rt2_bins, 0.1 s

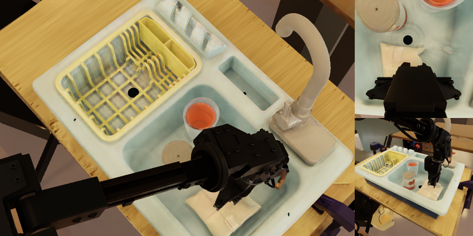R 300 -109 56, -6 3 -100, 100 -4 -6, 11. Camera 123 -168 733, 26 27 -93, 72 -70 0

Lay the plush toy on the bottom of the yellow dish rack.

0 127 133 144 130 130 129 254
